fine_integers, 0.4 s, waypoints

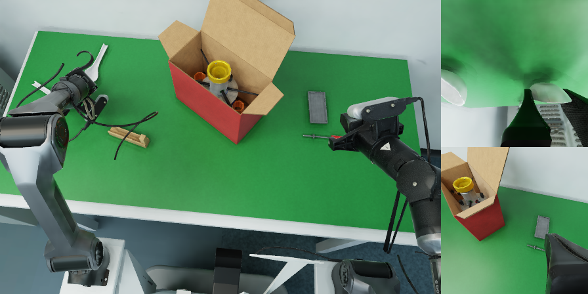R 296 -243 252, 77 27 -58, 32 -95 0, 0. L 419 479 33, 24 57 -78, -93 38 -1, 40. Camera -30 1 861, 38 2 -93, 7 -100 0
29554,-24283,25174,-26276,-4350,-13549,0,41866,47930,3314,-14193,21044,4861,3963

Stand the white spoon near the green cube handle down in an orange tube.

29489,-24245,25349,-26286,-4340,-13565,0,41713,47672,5402,-14285,21114,4946,0
